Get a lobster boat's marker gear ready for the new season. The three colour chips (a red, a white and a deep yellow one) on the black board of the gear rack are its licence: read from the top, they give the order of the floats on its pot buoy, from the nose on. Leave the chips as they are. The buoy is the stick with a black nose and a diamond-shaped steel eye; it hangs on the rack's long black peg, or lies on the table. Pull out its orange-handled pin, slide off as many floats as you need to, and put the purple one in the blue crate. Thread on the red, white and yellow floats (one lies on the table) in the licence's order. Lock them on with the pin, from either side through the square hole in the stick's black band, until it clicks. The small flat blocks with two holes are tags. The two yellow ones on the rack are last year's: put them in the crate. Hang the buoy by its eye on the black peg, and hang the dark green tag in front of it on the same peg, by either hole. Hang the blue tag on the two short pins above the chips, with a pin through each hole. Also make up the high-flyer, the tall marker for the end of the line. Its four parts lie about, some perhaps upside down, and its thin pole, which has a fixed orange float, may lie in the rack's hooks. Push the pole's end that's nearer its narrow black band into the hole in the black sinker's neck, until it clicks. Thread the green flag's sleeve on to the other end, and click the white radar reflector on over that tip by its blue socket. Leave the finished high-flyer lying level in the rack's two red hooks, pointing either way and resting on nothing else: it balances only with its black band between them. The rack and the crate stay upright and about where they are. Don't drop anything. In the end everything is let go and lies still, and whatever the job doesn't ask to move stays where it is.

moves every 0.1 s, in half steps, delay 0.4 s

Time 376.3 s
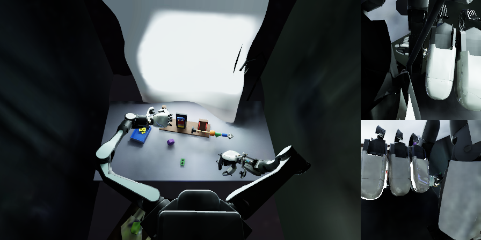C559 R562793336424540448547479414020 L473766415512583555599494487025

L498504501
L500510500
L500510500
L500506500
L500502500500500500525
L499502498500500500525
L499500498500500500517
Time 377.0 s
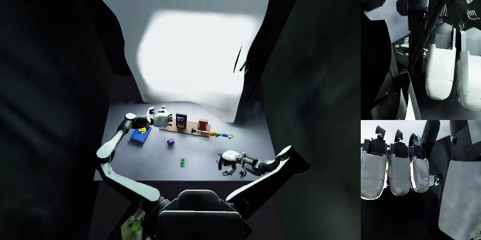C559 R562793336424540448547479414020 L473766416513583555599494486025

L499502498498500501510
L498504499499500502507
L500502500501500502506
L500500500500500500505
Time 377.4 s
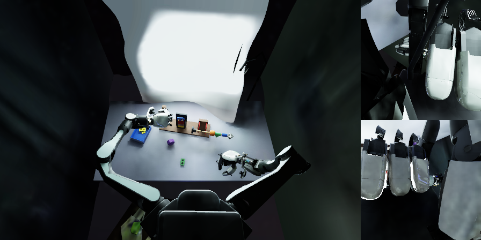C559 R562793336424540448547479414020 L474766416513582555599493487034

hold
hold
hold
hold
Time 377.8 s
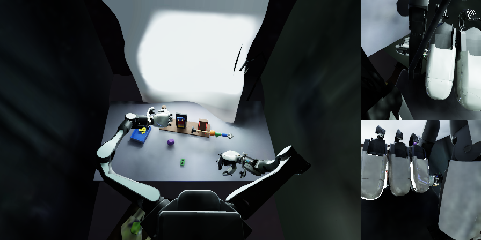C559 R562793336424540448547479414020 L474766416513582555599494486038

hold
hold
hold
hold
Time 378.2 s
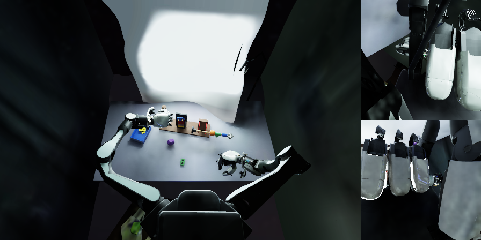C559 R562793336424540448547479414020 L474766416513583555599494486039

hold
hold
hold
hold
